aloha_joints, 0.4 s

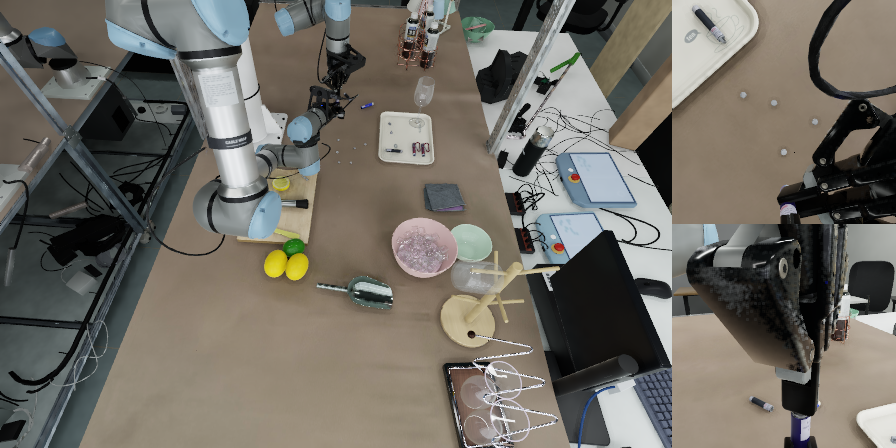R joints 17 -68 89 2 86 13, 350 -15 176, 34 88 -34, 93 -36 0, 12. L joints -26 -146 -104 -63 -107 -27, 352 -8 222, 0 0 -100, -69 -72 0, 3. Camera 417 -1132 1011, -3 57 -82, 100 6 0
[-0.449, -2.541, -1.808, -1.105, -1.869, -0.477, 0.04, 0.294, -1.193, 1.553, 0.041, 1.509, 0.229, 0.14]

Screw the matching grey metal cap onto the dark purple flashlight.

[-0.445, -2.539, -1.812, -1.110, -1.857, 0.318, 0.00, 0.294, -1.193, 1.555, 0.039, 1.510, 0.229, 0.00]
